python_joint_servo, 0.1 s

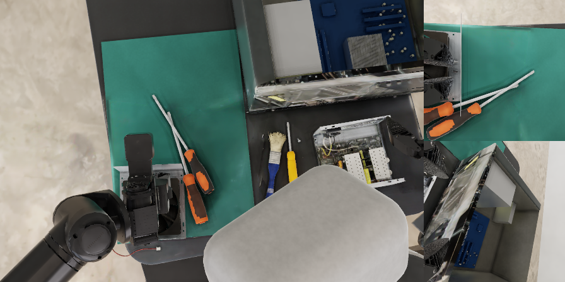R joints 59 -8 -47 -159 -29 44 33, 260 -335 252, 77 22 -60, 26 -96 -2, 92. L joints -20 55 -57 -125 98 37 63, 300 141 53, 35 -11 -93, -27 -96 1, 15. Camera 151 62 1157, 16 -5 -99, -32 -95 0
right.servo_j([1.028, -0.137, -0.829, -2.772, -0.499, 0.767, 0.578])
right.gripper.move(0.092)
left.servo_j([-0.345, 0.956, -1.002, -2.175, 1.709, 0.642, 1.107])
left.gripper.move(0.015)

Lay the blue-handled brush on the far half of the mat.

left.servo_j([-0.350, 0.989, -0.982, -2.235, 1.753, 0.644, 1.144])
left.gripper.move(0.016)
